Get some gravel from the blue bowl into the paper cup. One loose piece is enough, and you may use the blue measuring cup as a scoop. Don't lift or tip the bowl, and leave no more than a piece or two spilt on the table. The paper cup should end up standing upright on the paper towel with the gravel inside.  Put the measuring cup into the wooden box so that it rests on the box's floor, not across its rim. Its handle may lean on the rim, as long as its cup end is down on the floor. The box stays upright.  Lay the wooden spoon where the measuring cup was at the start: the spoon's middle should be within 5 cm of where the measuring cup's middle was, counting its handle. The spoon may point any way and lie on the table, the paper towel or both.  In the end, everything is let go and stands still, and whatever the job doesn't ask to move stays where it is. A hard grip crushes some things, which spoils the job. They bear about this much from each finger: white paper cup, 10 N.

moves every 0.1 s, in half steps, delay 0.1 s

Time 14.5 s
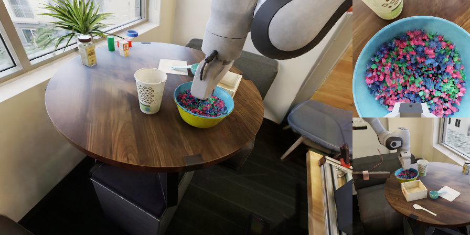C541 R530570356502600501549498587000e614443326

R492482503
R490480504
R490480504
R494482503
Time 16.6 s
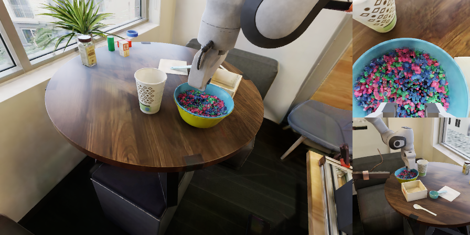C541 R527568365500600502545498589026e613445329

R478546520497488500500
R480544514499488501500
R482540513497488503500
R482536513499488504500
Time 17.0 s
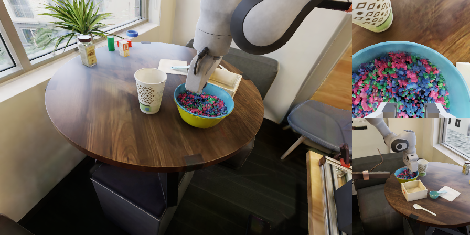C541 R526572367501600501542498591026e610448331

R482532513499488504500
R482532513499490504500
R483532514499490504500
R483532514500490506500
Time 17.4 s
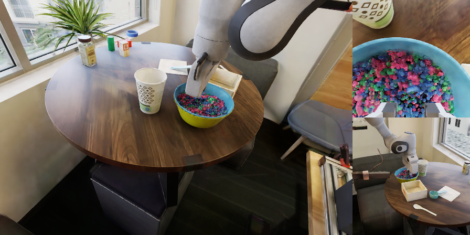C541 R526575367501600501540499592026e609449332

R483528514500490506500
R483522514500492506500
R483518514499492504500
R483514514499492504500
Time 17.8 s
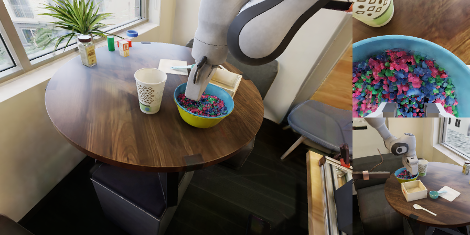C541 R526577367501600501539499592026e608450332

R483514514499492504500
R485514513499492504500
R486514511499494504500
R489512506
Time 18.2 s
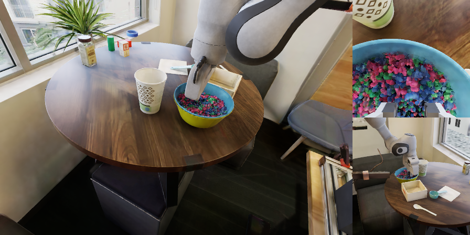C541 R525578368500600501537499593026e607451333

R493508501
R496502499
R499496499
R501494499
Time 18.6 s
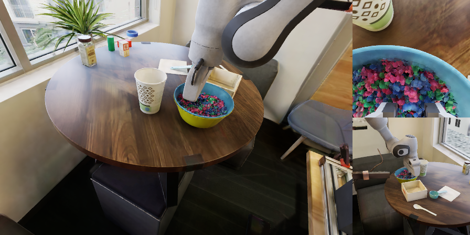C541 R523580368499600500536500593026e606453335

R503494500
R504496499
R504496499
R504496499
R504496499
R504496499
R504496499
R504496499
R504496499
R504496499
R504498499
R506498497
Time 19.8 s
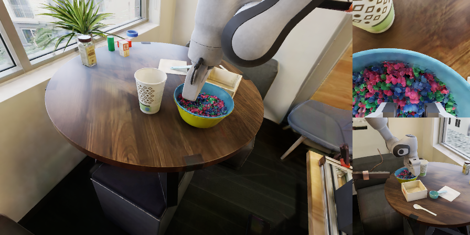C541 R523579369498600500536500593026e606453335

R506500497
R506500497
R504500499
hold
hold
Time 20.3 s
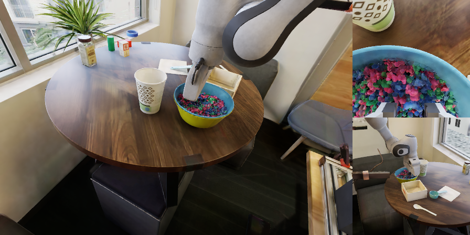C541 R524579368498600500536500593026e607452334

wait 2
R504504499
R510506496500502497500
R511506497
R511510497
R508512497501502496500
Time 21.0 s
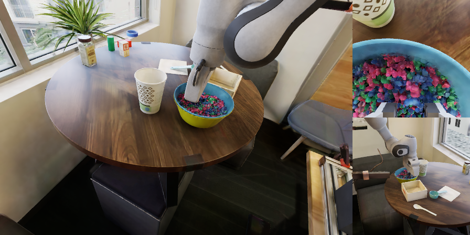C541 R525580368499600500536500593026e607452334

R506512500
R503508500
R500506500
R497506500
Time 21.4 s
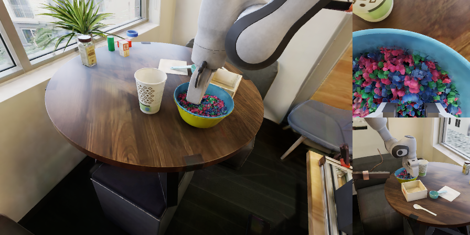C541 R526581368501600500535500594026e607452334

R496506499
R496506499
R496504499
R497504500
R497504500
R496504501
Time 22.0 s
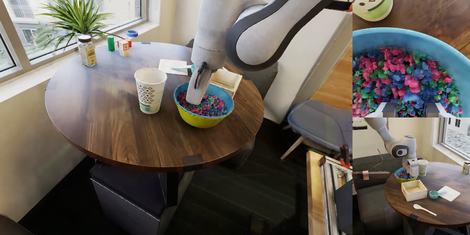C541 R526581367501600501536499593026e606452334

R496504501
R497504503
R497504503
R497504503
R497504503
R497504503
R496504501
R496504501
R496504501
R499504501
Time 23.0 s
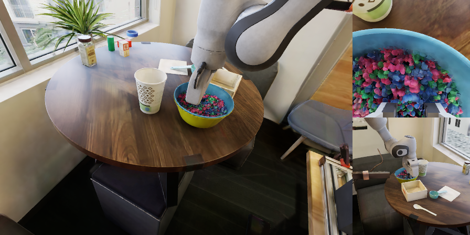C541 R526581367501600501536499593026e606452334

R499504501
hold
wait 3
R497502500499500499495
R494500503499500499495
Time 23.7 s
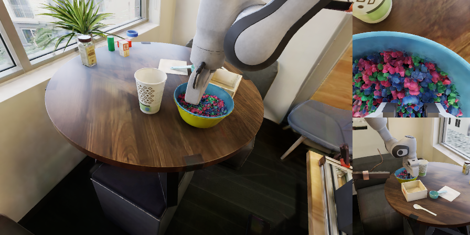C541 R526581368501600501536499593025e606453334

R494500503500500500495
R496500501499500501495
R497484500499500501495
R499468501499500501495
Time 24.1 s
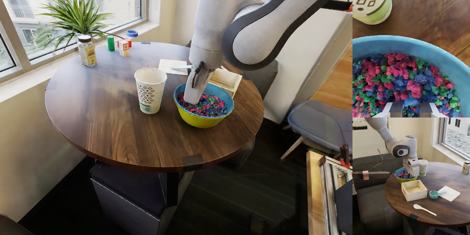C541 R525581368501600501536499593013e606453334

R499442501499500501495
R497414500499500501495
R496398499499500501495
R497392494499500501508
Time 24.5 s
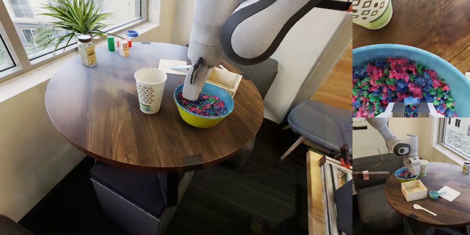C541 R524577369502600501536499593011e607452333

R500414492
R504442487
R505466486
R507478484
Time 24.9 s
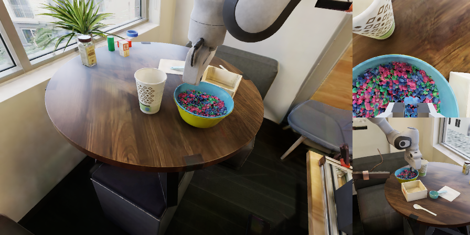C541 R523568370502600502537498593011e610448332

R507480484
R507480484
R508480486
R508482489
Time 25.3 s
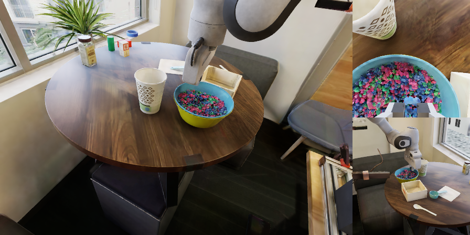C541 R522567369502600501536498593011e610448331

R511486494
R510492498
R508498500
R504502501
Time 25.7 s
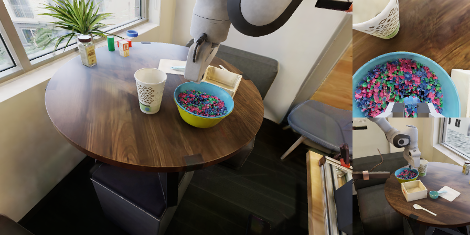C541 R523565368502600500537499593011e612446331

R499504501
R496504501
R496502501
R496502501
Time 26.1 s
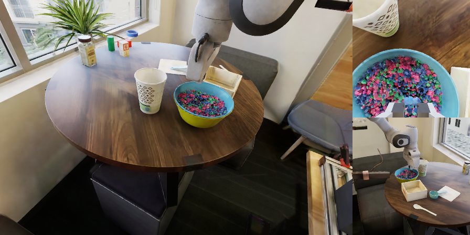C541 R524565368502600500537499593011e612446331

R496502501
R496502501
R494502503
R494502503
R494502503
R494502503
R496502501
R496502501
R496504501
R486488500
R475472500
R449462498
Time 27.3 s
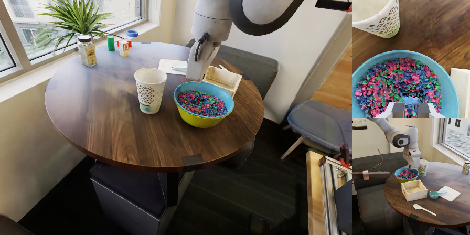C541 R523564368501600500536500593011e612446331

R428458494
R421464492
R411474491
R405486491
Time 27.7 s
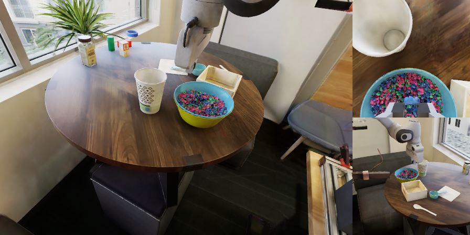C541 R514557367499600500535500594011e611447330

R401490493501506496500
R397500491501508496500
R394504494501508496500
R402508494501508496500
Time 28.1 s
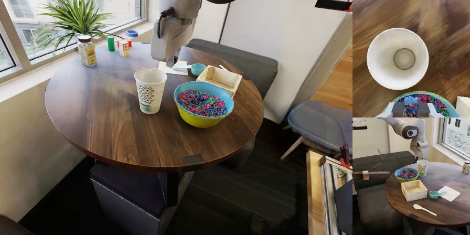C541 R501555366499600499534501594011e604453331

R426532498501508496500
R450554499503508494500
R472548500503508494500
R483548500504508496500
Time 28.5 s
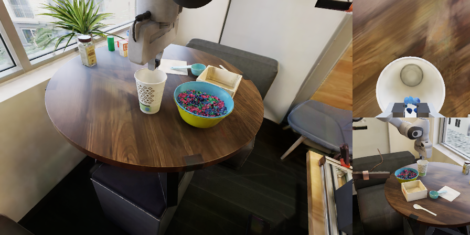C541 R491559366499600498534502594011e597462332

R489540500506506497500
R492536500506506497500
R492526500506506497500
R492522500507506499500
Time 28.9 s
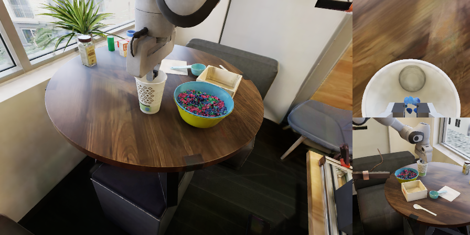C541 R491567366500600497535503594011e595466333

R490520502507506499500
R490518502507506499500
R492518500507506499500
R492518500507506499500
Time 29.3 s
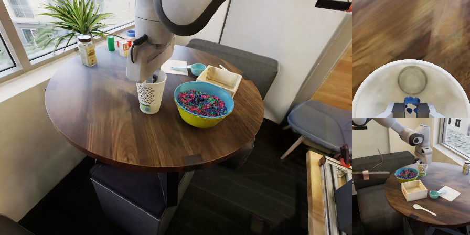C541 R491570365500600497535503594011e594468334

R493518501507506499500
R493516501507506499500
R492510503507506499500
R492506503508506497500
